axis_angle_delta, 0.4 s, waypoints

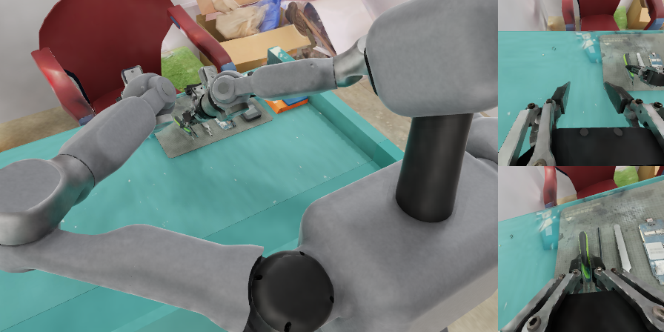R 745 57 35, 63 21 -75, 9 -97 -20, 16. L 658 211 142, 64 0 -77, -1 -100 0, 60. Camera -210 388 877, 61 -35 -71, -50 -87 0

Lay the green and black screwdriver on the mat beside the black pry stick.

right position: 2.3 1.8 -1.3; rotation: -0.01 0.00 -1.00 5.6; gripper: 0.0
left position: 0.0 0.0 0.0; rotation: 0.83 -0.53 -0.18 0.2; gripper: 6.0
